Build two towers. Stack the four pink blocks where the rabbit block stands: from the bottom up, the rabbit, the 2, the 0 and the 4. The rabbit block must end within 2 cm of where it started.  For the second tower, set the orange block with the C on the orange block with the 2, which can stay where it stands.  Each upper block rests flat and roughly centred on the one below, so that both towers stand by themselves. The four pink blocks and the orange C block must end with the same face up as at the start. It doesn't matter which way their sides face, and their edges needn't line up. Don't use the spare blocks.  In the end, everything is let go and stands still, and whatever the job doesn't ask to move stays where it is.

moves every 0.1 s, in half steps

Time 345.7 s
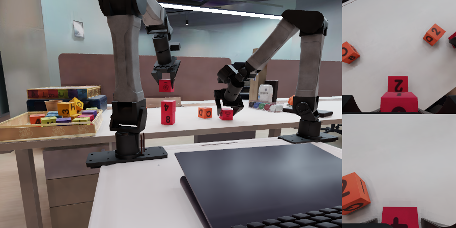C511 R568551490496564577600499506074 L494517458516583554596500472046

L488464457
L484458449
L482454442
L489478461504500499490
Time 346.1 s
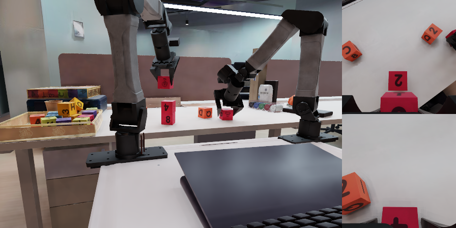C511 R568551490496564577600499506074 L493513454516582556596501471046

L492502477506500500490
L494514484
L497506495507500498490
L500502506507500498490
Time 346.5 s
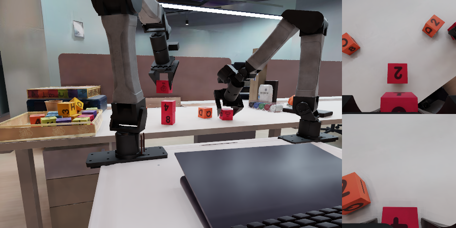C511 R568551490496564577600499506074 L492518451515583553596501471046

L501508511502500499490
L500502508
L500500506
L500500506
